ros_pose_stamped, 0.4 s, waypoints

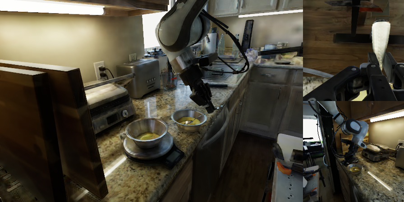R 353 -103 105, -55 -3 -83, -3 100 -2, 15. Camera 197 450 374, 56 -73 -39, -81 -59 -6
pose: {position: {x: 0.3529, y: -0.1029, z: 0.1047}, orientation: {x: 0.013, y: -0.958, z: 0.013, w: 0.287}}
gripper: {position: 0.0148}

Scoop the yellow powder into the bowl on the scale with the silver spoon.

pose: {position: {x: 0.3285, y: -0.1057, z: 0.1002}, orientation: {x: 0.015, y: -0.985, z: 0.011, w: 0.169}}
gripper: {position: 0.0000}
